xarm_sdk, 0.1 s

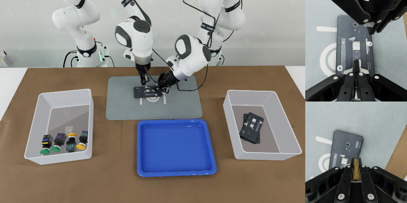R 335 -46 54, -1 -1 -100, -95 -31 1, 11. L 361 22 25, -6 -61 -79, -99 -4 11, 0. Camera 1037 -33 853, -58 3 -81, 3 100 2
right.set_servo_cartesian([335.4, -45.6, 53.7, 179.4, -0.1, -72.0])
right.set_gripper_position(109)
left.set_servo_cartesian([361.4, 22.0, 25.4, 172.2, -37.5, -83.2])
left.set_gripper_position(0)

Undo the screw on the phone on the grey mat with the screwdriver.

right.set_servo_cartesian([330.4, -51.0, 50.7, 179.0, 0.2, -42.4])
right.set_gripper_position(0)
left.set_servo_cartesian([360.4, 22.9, 21.5, 172.1, -37.1, -83.3])
